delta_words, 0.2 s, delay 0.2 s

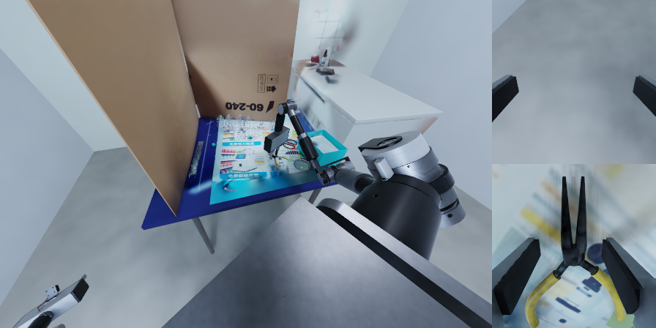R 165 639 689, -1 100 1, 72 0 69, 42. L -695 787 88, -50 67 55, 76 2 65, 82. Base. Head -40 45. Camera 657, 0 72 70, 100 0 0

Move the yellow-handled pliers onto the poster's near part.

R down 4 close 1 B500500500 E500500
